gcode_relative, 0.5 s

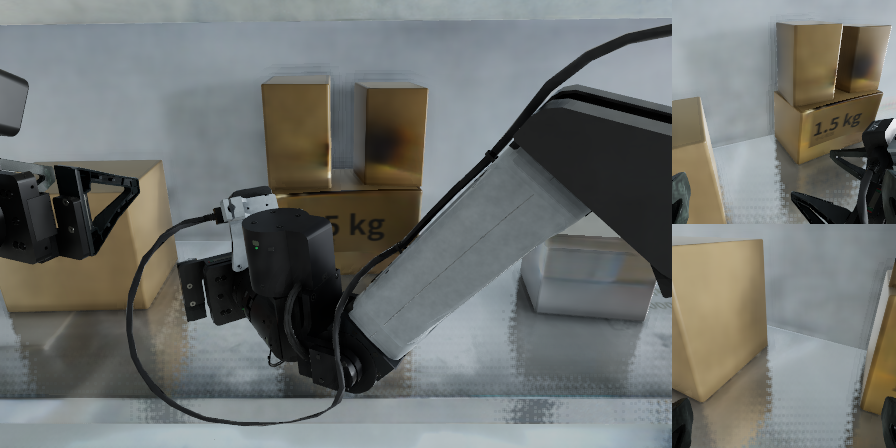R 348 136 105, 87 49 -7, 49 -87 1, 98. L 235 235 237, 93 -36 -5, -36 -93 1, 98. Camera -160 4 369, 92 2 -40, 1 -100 -1

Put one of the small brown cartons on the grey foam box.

T1 G91 G1 X-3.3 Y-52.0 Z23.8 A0.2 B-0.6 C-8.1 S98.2
T2 G91 G1 X0.0 Y0.0 Z0.0 A0.0 B0.0 C0.0 S98.2
